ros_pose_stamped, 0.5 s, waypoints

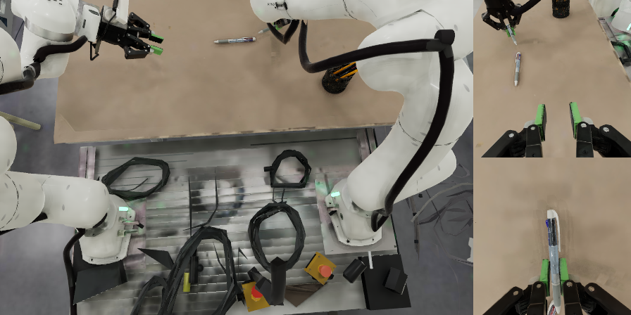R 578 -200 45, 5 -13 -99, -94 -34 0, 10. L 434 172 166, -4 -83 -56, -100 4 0, 29. Camera -153 -11 971, 28 -2 -96, -7 -100 0
right_pose: {position: {x: 0.5784, y: -0.2004, z: 0.0446}, orientation: {x: 0.817, y: -0.573, z: 0.055, w: 0.039}}
right_gripper: {position: 0.0097}
left_pose: {position: {x: 0.4340, y: 0.1723, z: 0.1663}, orientation: {x: 0.611, y: -0.638, z: 0.323, w: 0.339}}
left_gripper: {position: 0.0287}

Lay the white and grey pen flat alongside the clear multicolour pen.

right_pose: {position: {x: 0.5045, y: -0.0885, z: 0.0419}, orientation: {x: 0.749, y: -0.659, z: 0.053, w: 0.047}}
right_gripper: {position: 0.0001}
left_pose: {position: {x: 0.4341, y: 0.1721, z: 0.1662}, orientation: {x: 0.612, y: -0.638, z: 0.322, w: 0.339}}
left_gripper: {position: 0.0282}
